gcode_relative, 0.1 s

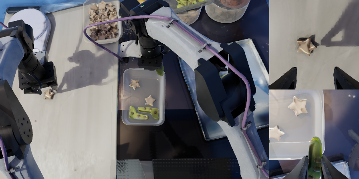R 410 -47 95, 0 -2 -100, 97 -25 0, 16. L 398 285 76, -8 -1 -100, 10 -99 1, 47. Camera -1 8 860, 41 1 -91, -14 -99 -8

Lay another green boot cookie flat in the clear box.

T1 G91 G1 X0.0 Y0.4 Z-1.9 A-0.1 B-0.1 C0.1 S13.2
T2 G91 G1 X0.5 Y0.7 Z-0.9 A0.0 B0.0 C-0.2 S46.7
